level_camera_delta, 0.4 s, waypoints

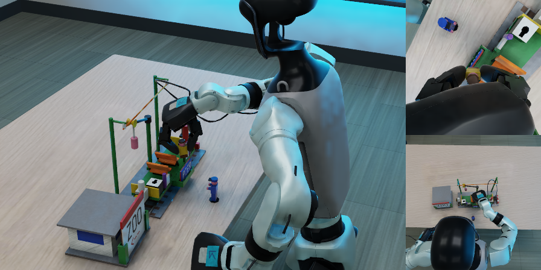R -48 752 1249, 14 99 -8, -97 12 -22, 20, tips -10 69 125, -10 95 123, -47 42 56. L 51 802 938, 40 57 72, -88 1 48, 0, tips 8 77 122, 7 83 124, 46 40 54. Camera 861, 0 50 87, 100 0 0

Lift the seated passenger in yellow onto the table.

R500517427503433506480i500500500 L499500500499501500500t500501500i500501500m500500500
